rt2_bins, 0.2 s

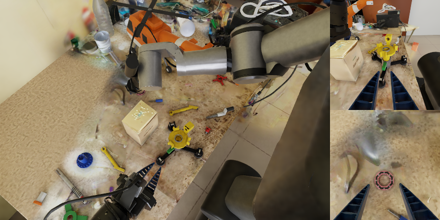R 512 -127 37, 40 -18 -90, -41 -91 0, 59. L 259 118 112, -1 -97 -26, -100 1 0, 21. Camera 156 215 733, 27 -40 -88, -82 -57 0

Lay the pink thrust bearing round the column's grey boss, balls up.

0 131 127 122 128 128 128 103 128 128 128 128 128 128 204
